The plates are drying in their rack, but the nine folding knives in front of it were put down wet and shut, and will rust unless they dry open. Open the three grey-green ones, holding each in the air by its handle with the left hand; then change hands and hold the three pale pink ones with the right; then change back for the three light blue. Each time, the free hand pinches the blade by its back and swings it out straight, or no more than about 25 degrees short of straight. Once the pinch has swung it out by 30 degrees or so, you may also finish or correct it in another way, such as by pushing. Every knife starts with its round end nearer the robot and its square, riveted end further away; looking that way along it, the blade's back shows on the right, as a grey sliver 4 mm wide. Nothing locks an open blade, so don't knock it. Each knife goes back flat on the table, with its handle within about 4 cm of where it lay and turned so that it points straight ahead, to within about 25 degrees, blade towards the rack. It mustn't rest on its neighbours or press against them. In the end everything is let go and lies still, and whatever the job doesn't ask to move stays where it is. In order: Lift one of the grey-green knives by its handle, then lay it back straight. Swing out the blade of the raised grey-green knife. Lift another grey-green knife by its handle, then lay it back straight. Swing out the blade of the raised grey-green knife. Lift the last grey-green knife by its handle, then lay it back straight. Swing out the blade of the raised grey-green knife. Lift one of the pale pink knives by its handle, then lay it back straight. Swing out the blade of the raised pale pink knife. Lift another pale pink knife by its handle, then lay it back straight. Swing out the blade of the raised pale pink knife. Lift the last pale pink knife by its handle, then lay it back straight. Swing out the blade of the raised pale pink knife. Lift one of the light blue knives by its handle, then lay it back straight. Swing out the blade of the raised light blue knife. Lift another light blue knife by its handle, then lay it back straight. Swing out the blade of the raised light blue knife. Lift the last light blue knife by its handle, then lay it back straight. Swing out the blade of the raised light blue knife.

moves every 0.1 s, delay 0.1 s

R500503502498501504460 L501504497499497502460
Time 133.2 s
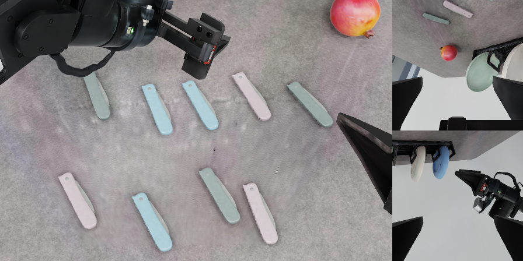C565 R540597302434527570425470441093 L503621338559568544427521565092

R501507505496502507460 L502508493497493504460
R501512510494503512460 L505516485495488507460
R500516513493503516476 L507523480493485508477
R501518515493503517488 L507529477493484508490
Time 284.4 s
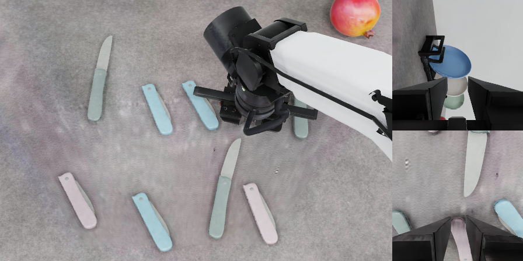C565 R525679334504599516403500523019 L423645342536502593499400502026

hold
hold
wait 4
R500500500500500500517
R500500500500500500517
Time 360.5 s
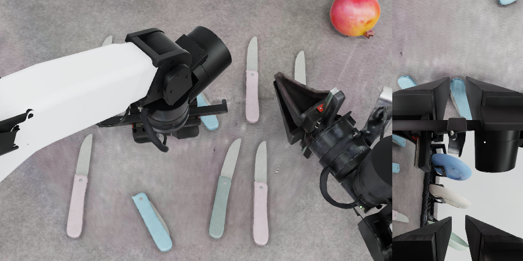C565 R529645334443502582499400502017 L492677329496599516401498488019

L500479496500522499490
L500476495500523499490
L500476494500523499490
L499476494500522499490
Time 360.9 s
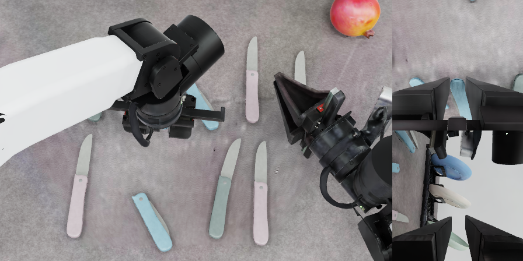C565 R529645334443502582499400502017 L491670328500599517401498514019

L499476493500522499490
L499476493500523499490
R495501496 L499476493500523499490
R489501491 L499476493500523499490
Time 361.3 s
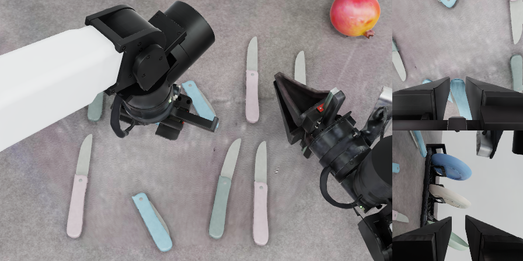C565 R529645334443502582500400502017 L490663326505599516409498540019

R480502483 L499477492500521498490
R475502478 L499478491500520498490
R481501483 L500483493500516498490
R481501484 L500486493500514499490
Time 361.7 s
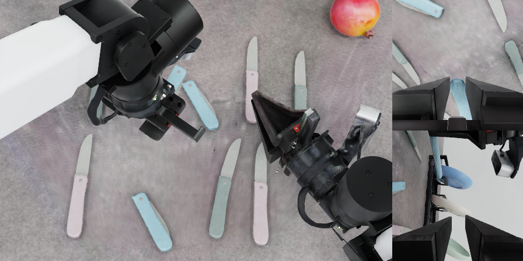C565 R521646327442502581499400502017 L489656324508599514421498562019

R476502482 L499486492500513498490
R472503479 L499484491500514498490
R482502486 L500487493499511498490
R483501489 L500490492499512498490
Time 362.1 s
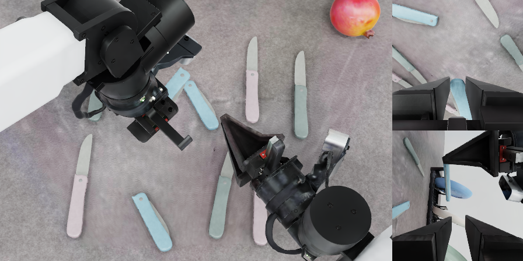C565 R511646319442502581499400501017 L487652322510599513432497573019

R480501489 L499491492500513498490
R479502489 L500490492500513498490
R486502493 L501491493500509497490
R489502498 L501493493499509497490
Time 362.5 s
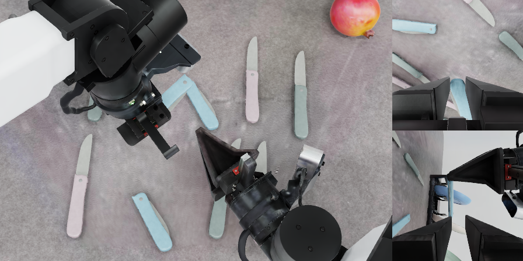C565 R504646315442501582499400501017 L486650320511599511443497582019

R488503501 L501493494499510497490
R488504501 L501494494500509498490
R491504501 L501494494500508498490
R493504500 L502494495500506497490
